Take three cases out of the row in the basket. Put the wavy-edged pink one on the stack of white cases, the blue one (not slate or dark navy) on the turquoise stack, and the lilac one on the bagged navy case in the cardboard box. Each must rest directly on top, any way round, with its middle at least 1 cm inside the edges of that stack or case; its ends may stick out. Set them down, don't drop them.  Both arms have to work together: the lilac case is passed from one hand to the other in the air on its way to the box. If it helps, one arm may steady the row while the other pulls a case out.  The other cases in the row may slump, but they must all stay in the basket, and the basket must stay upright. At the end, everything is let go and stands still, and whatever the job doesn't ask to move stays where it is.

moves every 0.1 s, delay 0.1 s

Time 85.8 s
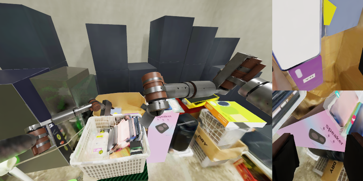C530 R518592349507571570558440555035e582540332 L441662425533581549498449586066e370604328 E500530

L500488499
L500487500
L500486500
L500486500
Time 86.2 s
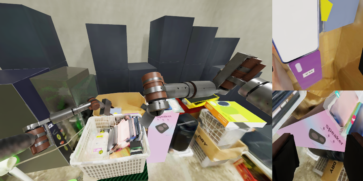C530 R518592349507571570558440555035e582540332 L441657424532581549498449586066e368603328 E500530

L500492501
L500498501
hold
hold
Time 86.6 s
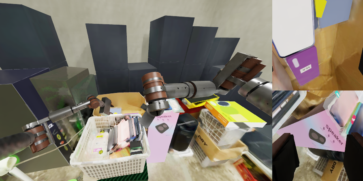C530 R518592349507571570558440555035e582540332 L441655425532581549498449586066e367600330 E500530

hold
L500487500e499494502
L499455501500499499500e496479508
L498421499e492464512
L496406494e491456512
L495415490501501500500e491459509
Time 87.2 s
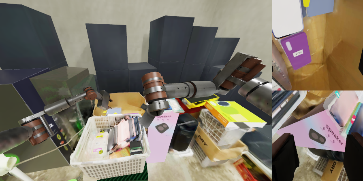C530 R518592349507571570558440555035e582540332 L440627423532581548497450586066e365590332 E500530

L496444492e494472505
L498477497e498489502
L499496500
hold
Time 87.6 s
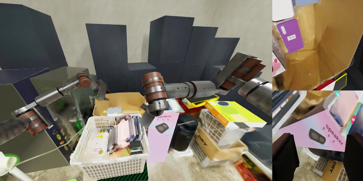C530 R518592349507571570558440555035e582540332 L439612421533581549497449586066e363581334 E500530

hold
hold
hold
hold
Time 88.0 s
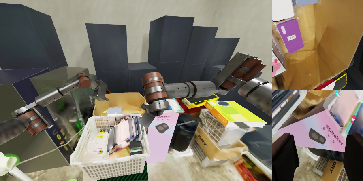C530 R518592349507571570558440555035e582540332 L439612421533581549497449586066e363581334 E500530

hold
hold
hold
hold
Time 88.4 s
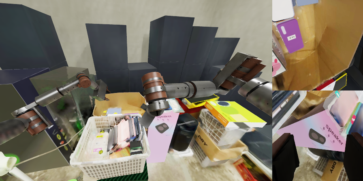C530 R518592349507571570558440555035e582540332 L439612421533581549497449586066e363581334 E500530

hold
hold
hold
hold
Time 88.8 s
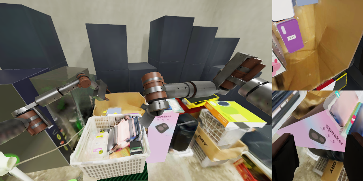C530 R518592349507571570558440555035e582540332 L439612421533581549497449586066e363581334 E500530

done
